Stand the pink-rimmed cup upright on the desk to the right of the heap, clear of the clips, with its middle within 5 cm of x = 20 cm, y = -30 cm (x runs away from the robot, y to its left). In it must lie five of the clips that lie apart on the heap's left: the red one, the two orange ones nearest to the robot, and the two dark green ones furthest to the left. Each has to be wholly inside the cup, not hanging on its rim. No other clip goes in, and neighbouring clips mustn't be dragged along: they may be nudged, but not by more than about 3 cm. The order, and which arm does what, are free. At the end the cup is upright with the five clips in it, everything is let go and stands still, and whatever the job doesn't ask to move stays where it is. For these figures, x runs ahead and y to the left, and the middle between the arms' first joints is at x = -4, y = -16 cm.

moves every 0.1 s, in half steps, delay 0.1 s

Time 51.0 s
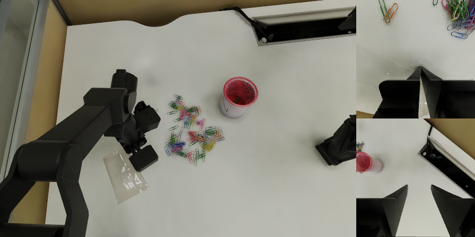C568 R601597356475595520568502574050 L468650293501600498556498417000

L508500506
L508500506
L508500506
L508500506
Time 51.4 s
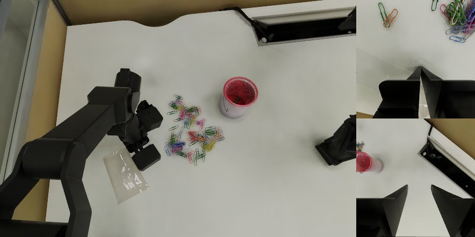C568 R601597356475595520568502574050 L470650294501600498556498417000

L508500504
L505500502
L505500502
L503500503
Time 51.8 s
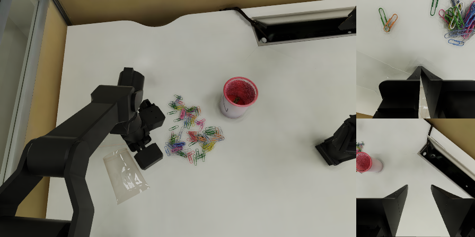C568 R601597356475595520568502574050 L471650294501600498556498417000

L503500503
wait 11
L500494500
L499488498
L495486498498500501517
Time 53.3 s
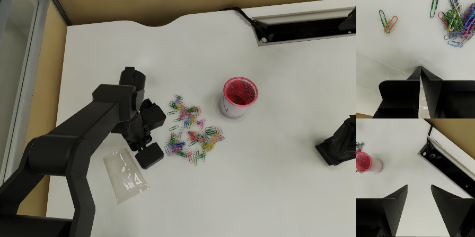C568 R601597356475595520568502574050 L471649295501600498556498417000

L488486496498502501517
L486492496500502500515
L488498496
L493498498
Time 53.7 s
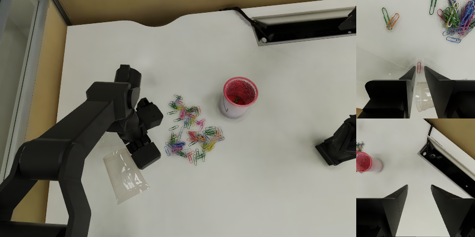C568 R601597356475595520568502574050 L469647294501600497556497417018

hold
hold
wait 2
L500502500500502500500
L500506500500506500500
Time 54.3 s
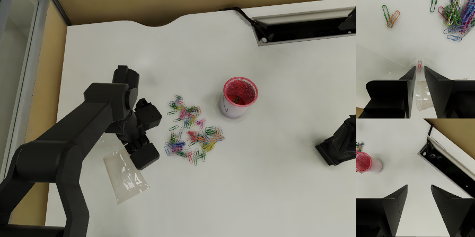C568 R601597356475595520568502574050 L469647294501600498556497417017

L500508500500506500500
L500508500
L498508501
L499510498
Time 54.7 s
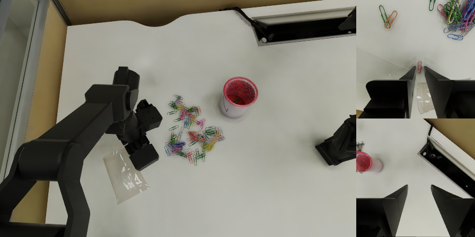C568 R601597356475595520568502574050 L469648294501600498553497415017

L499508498
L500506500
L500506500
L500506500
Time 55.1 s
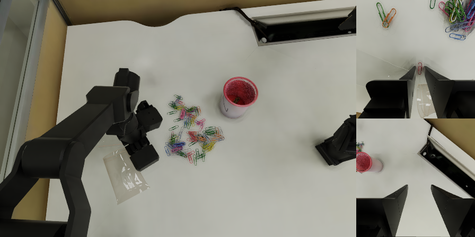C568 R601597356475595520568502574050 L469650294501600498553497415017

L500506500
L500500500
L500500500
hold
hold
